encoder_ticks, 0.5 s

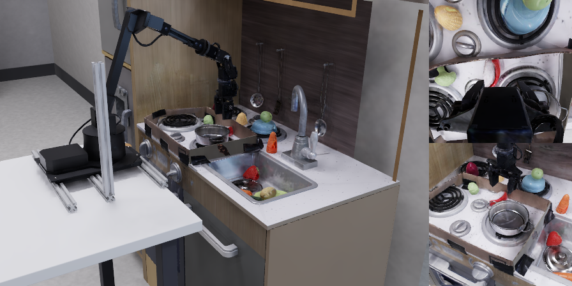R joints 2 21 6 2 61 10, 361 18 79, 0 0 -100, -16 -99 0, 45. Camera -386 -1137 558, 49 78 -39, 85 -53 0
2072,2286,2116,2071,2739,2159,45

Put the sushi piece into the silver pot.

2104,2342,2103,2059,2697,2301,46
